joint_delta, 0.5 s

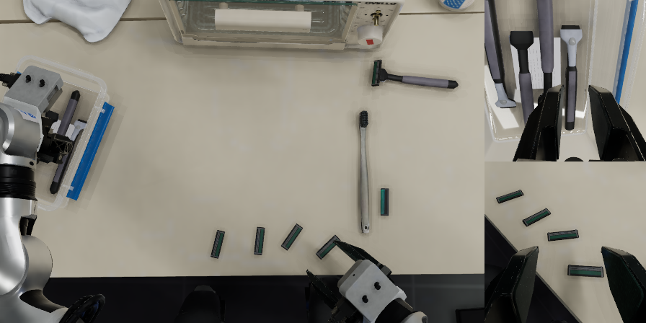R joints 36 -53 7 -57 27 16 10, 148 -86 55, 61 63 -48, 71 -70 0, 49. L joints -82 60 -62 46 -19 69 -72, 316 275 48, 6 -19 -98, -35 -92 16, 20. Camera 150 -6 842, 17 4 -99, -2 -100 -4

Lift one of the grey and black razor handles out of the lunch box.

R497495502569507501497499 L515492513509494489516499
